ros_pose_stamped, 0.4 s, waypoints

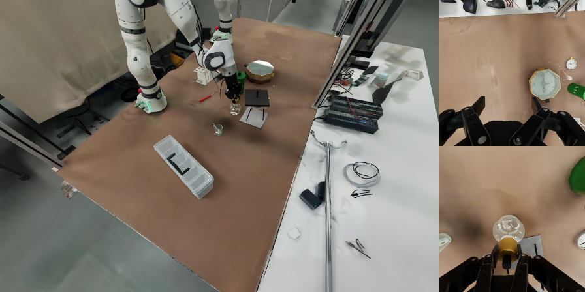R 507 -308 103, 33 -8 -94, 23 97 0, 38. L 587 395 444, 3 -5 -100, -7 -100 5, 88. Camera 852 -1125 857, -29 49 -82, 88 48 -2
right_pose: {position: {x: 0.5074, y: -0.3078, z: 0.1033}, orientation: {x: 0.115, y: 0.978, z: -0.022, w: 0.172}}
right_gripper: {position: 0.0379}
left_pose: {position: {x: 0.5873, y: 0.3953, z: 0.4439}, orientation: {x: 0.999, y: -0.037, z: 0.017, w: 0.026}}
left_gripper: {position: 0.0880}

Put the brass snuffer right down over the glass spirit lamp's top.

right_pose: {position: {x: 0.5085, y: -0.3075, z: 0.1004}, orientation: {x: 0.116, y: 0.978, z: -0.022, w: 0.174}}
right_gripper: {position: 0.0576}
